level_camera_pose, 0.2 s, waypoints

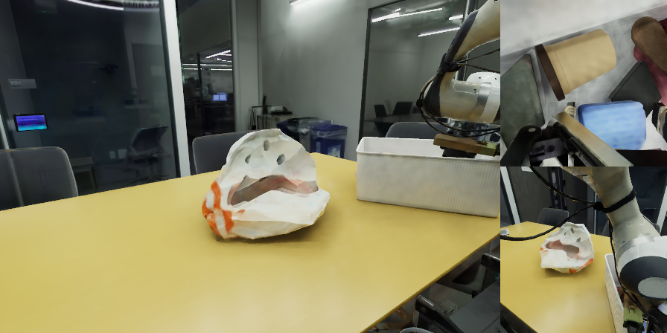R 578 315 789, -15 99 3, -73 -13 67, 72. Camera 343, -1 26 97, 100 3 0
R645579447485599503427487567072

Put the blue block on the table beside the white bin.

hold
